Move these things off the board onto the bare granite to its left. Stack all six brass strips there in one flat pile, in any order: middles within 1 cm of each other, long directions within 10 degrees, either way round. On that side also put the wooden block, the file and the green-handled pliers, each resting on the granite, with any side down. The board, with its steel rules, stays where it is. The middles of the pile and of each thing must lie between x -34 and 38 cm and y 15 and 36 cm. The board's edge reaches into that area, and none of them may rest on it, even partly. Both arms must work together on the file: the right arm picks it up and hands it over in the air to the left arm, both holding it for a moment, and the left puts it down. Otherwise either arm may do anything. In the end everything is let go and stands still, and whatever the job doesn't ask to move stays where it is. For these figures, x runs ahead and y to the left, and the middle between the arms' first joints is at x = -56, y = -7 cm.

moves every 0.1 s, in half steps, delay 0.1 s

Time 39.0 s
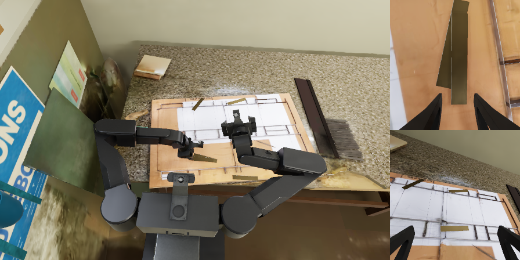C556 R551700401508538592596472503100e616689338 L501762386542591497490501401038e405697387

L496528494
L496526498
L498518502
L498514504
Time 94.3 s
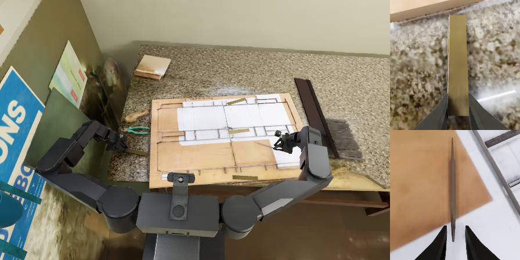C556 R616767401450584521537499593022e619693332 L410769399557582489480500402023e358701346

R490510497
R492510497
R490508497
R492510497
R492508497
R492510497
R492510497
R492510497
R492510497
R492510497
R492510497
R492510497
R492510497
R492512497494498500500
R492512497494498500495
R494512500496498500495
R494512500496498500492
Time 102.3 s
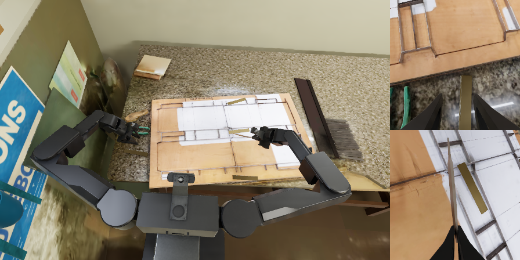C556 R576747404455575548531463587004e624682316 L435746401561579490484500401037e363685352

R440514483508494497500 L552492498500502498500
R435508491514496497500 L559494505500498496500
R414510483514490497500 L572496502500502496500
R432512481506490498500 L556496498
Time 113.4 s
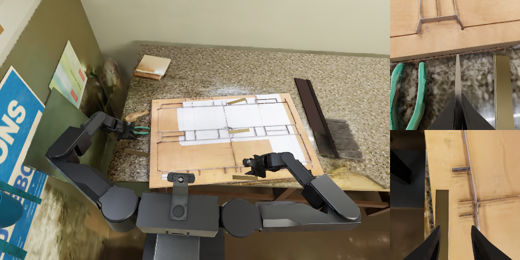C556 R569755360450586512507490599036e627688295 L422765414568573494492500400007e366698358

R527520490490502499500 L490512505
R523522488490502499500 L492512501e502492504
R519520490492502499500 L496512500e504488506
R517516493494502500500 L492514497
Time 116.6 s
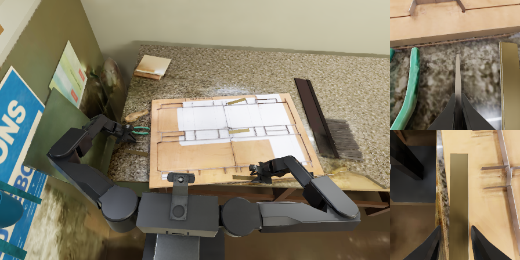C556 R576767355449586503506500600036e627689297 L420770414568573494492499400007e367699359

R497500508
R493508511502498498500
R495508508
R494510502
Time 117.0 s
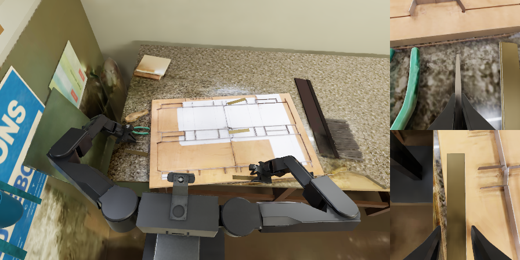C556 R576767356449586504507499600035e627689297 L420770414568573494492499400007e367699359

R494510500
R494510498
R494510498498496498477
R494510498498496498477
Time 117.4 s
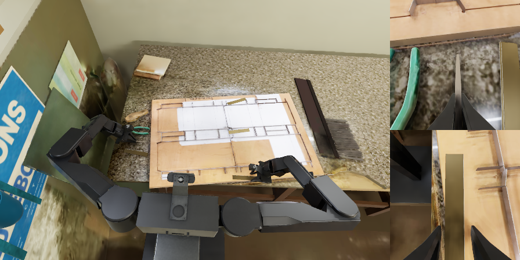C556 R576767357449586506507498600026e627689297 L420770414568573494492499400007e367699359

R494510494496496500487
R496510494498498500491
R496510494498498498491
R496510494498498498491
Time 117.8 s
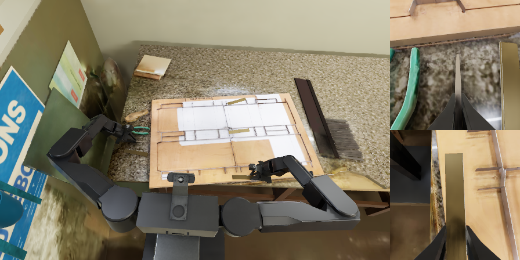C556 R576767356449586505506498600023e627688297 L420770414568573494492499400007e367699359

R496500494
R496490496
R496472496
R496454500
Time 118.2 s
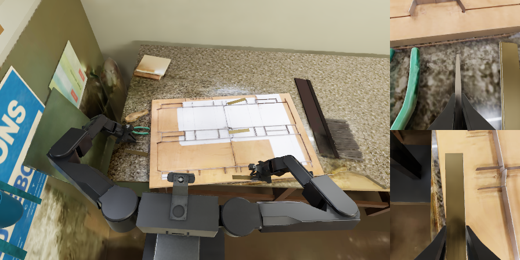C556 R576766355451587502505501600023e627688297 L420770414568573494492499400007e367699359

R497434510
R499424512506502502490
R501448512506502502490
R503476510508500499490
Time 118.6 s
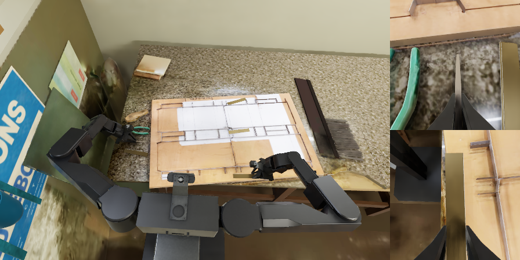C556 R575756355450586501505501600023e627688295 L420770414568573494492499400007e367699359

R502492506
R500490506
R500490504
R498490504
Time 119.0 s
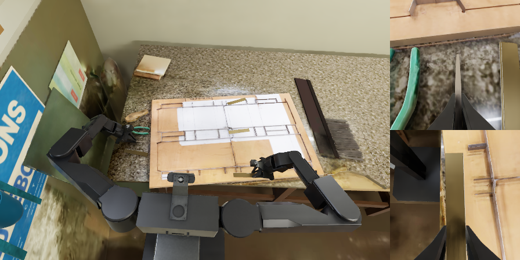C556 R576756356450587502505501600023e627688294 L420770414568573494492499400007e367699359

R500492504
R498494502
R500496502
hold
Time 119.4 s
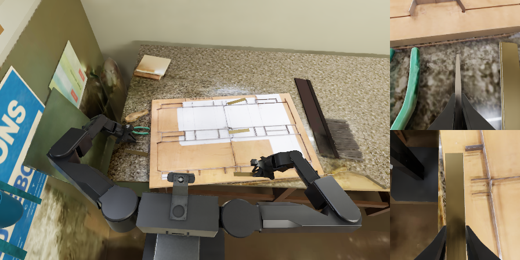C556 R576755356450587503505499600023e627688294 L420770414568573494492499400007e367699359

hold
hold
R472496506 L500500500500500500522
R449490512500502502490 L500500500500500500522
R427490510 L500480500500500500515
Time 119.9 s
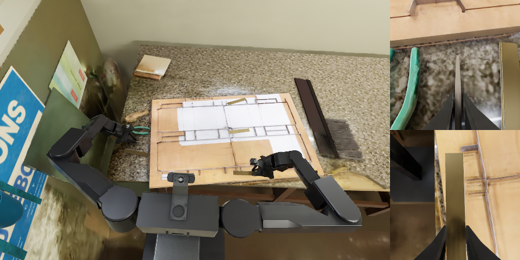C556 R573754358450586506509498600023e627687295 L420770414568573494492499400025e367698359

R419494512 L500462500
R422498508496494498490 L500448502
R424502504494496498490 L494444506502498498500
R422504506496496500490 L487444509500494500500
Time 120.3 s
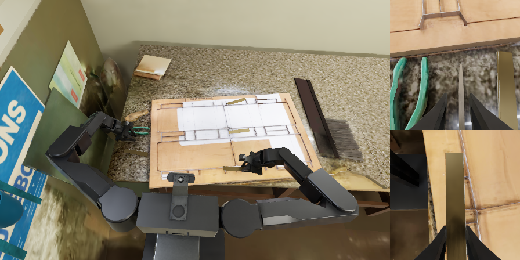C556 R559752363450586508511497599022e626685304 L422762415569572494492500400026e367694359

R416506505496494500490 L479440514502490500500e497450490
R441510495494492500490 L477458512502492500500e499458492
R443512492492492501490 L469472518500488502500
R436512505494500500490 L468476531500482500500
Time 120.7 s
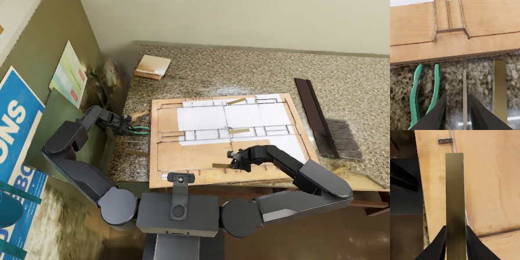C556 R548751366450586509512496599022e624683315 L421753418570572498497501400026e367688358

R418512504494496498490 L465474539500478500500
R441512491494492498490e483506560 L476472530502484498500
R443510494494492500490e480510558 L473478534502484500500
R434508507496500502490 L471476544500480500500
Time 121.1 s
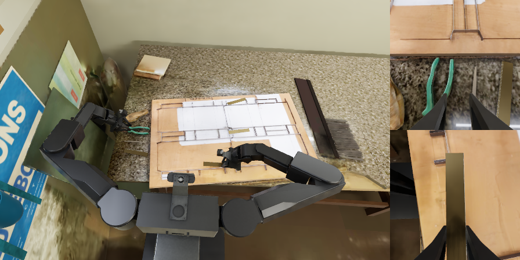C556 R535752369450586509513497599022e619683328 L415748425570571507510499401026e369684359

R417506511 L467466561502474500500e521470518
R439506495496492500490 L475474544502482500500
R444508496496496500490 L474482532500486502500
R436508507 L475480536500482500500
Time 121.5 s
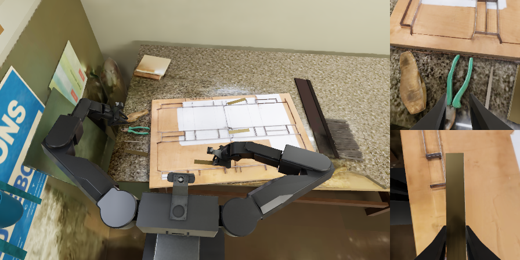C556 R526751371450586510515497599022e614683338 L411744433570570515521500402026e371681362

R414508505496494500490 L470472547502480502500
R440506497496494500490 L480476532502486500500
R446508498496496500490 L489490513500494500500
R436508507 L494500500e494510496
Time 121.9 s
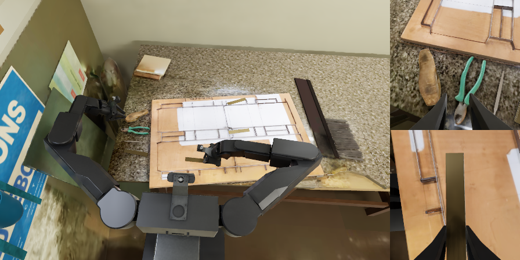C556 R512751374450586510515497599022e605683351 L407741439567571521530501405026e373680363

R416508507496496500490 L496498502e492512497
R442508503 L500494502
R448510508 L496510494
R439510515 L496510496
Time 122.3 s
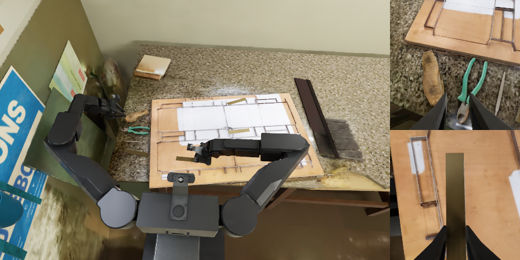C556 R503751376450586510515498599022e597683360 L408739439568570522530502405026e373681363

R417508517498498498490 L498506496
R442508509
R447510510496500500490e453520538
R437510515e445524540 L498496500
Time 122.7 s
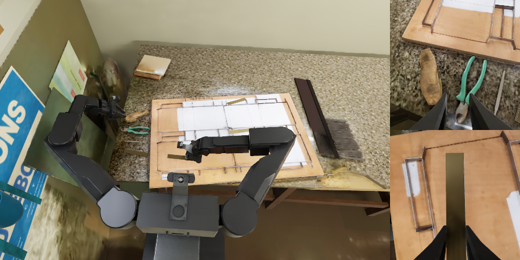C556 R492751379450586510515497599022e587684368 L408740439568570522530501405026e373681363

R415510517496500500490
R439508509
R447508510498502500490
R439510515
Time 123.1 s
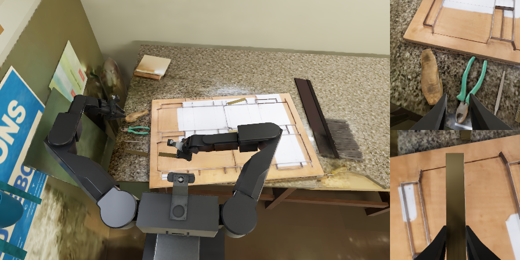C556 R479751382450586511517497598022e575686375 L408740439568570522530501405026e373681363

R417510515
R438508507
R447508514496504500490
R437510517496504500490
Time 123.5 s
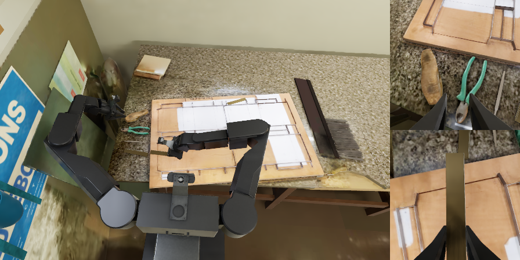C556 R468751385450586511518497598022e564687379 L408740439568570522530501405026e373681363

R415510515
R438510505
R445510512498504500490
R437512517498506500490
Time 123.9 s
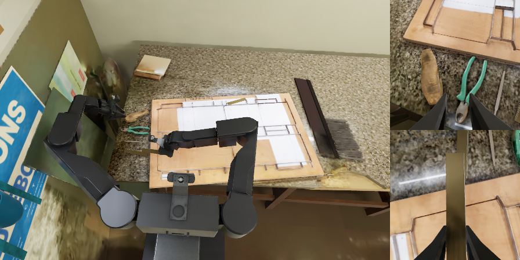C556 R456751389450586513519497598022e553688382 L408740439568570522530501405026e373681363

R415512515e421530516
R438512503e445526510
R447522510
R441530517498504500490
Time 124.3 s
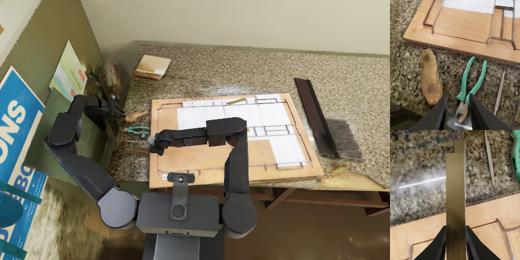C556 R447752390450586511520498598022e544691384 L408740439568570522530501405026e373681363

R423540518
R444534504
R463540509
R471546510
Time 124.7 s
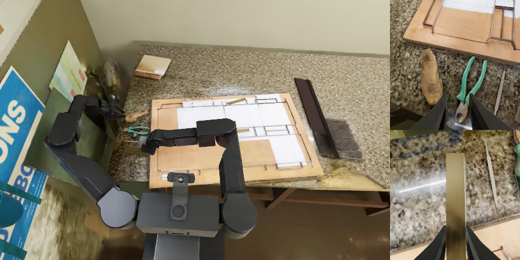C556 R435756394449585512521499598022e534695384 L408740439568570522530501405026e373681363

R466552507
R468544497e462542499
R478534500e476538498
R484530497
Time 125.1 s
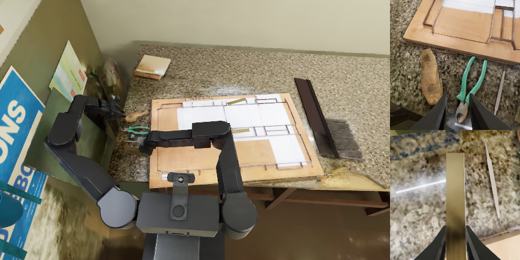C556 R432763395450586512521499598022e530698384 L408740439568570522530501405026e373681363

R484522495
R483522493498500500490
R485528491
R485528493
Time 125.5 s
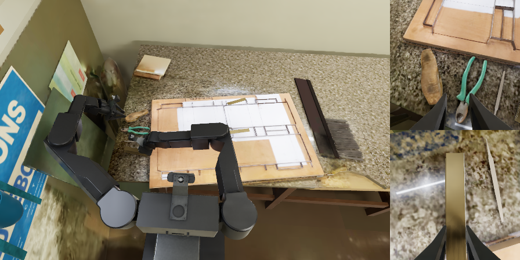C556 R430765395450586512522499597022e529702384 L408740439568570522530501405026e373681363

R487528493
R489528493e486530497
R491524491e490528497
R489516487
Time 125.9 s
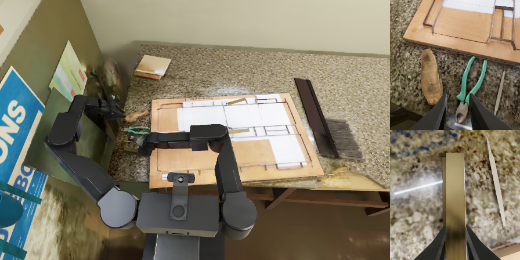C556 R430768395450586512522499598022e528704384 L408740439568570522530501405026e373681363

R489504491
R489504493
R489504493
R491504493
